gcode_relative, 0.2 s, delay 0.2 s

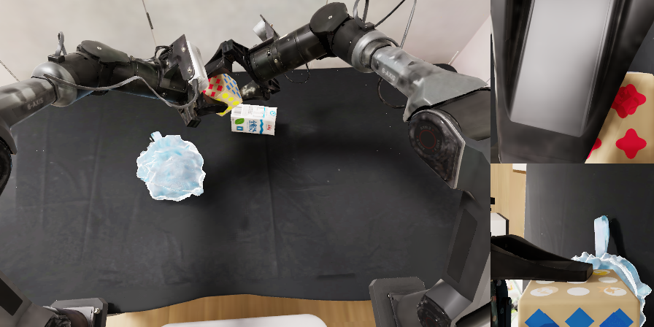R 417 24 199, 4 82 -56, 12 -57 -82, 98. L 399 41 189, 20 -78 -59, -97 -25 1, 56. Camera -6 3 684, 45 -2 -89, -5 -100 0

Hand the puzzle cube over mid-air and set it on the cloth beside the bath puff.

T1 G91 G1 X-1.4 Y-11.2 Z5.1 A-0.3 B0.1 C0.0 S99.2
T2 G91 G1 X5.1 Y10.5 Z-2.0 A0.0 B0.0 C0.5 S15.2
